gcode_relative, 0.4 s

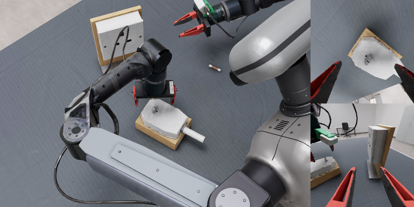R 508 -138 183, 39 91 -14, 92 -39 -1, 41. L 387 80 130, -1 0 -100, -65 -76 0, 97. Camera -28 461 1132, 36 -33 -87, -68 -73 0

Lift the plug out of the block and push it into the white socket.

T1 G91 G1 X0.0 Y0.0 Z0.0 A0.0 B0.0 C0.0 S41.5
T2 G91 G1 X-1.4 Y-0.2 Z0.6 A0.3 B0.1 C35.2 S98.8
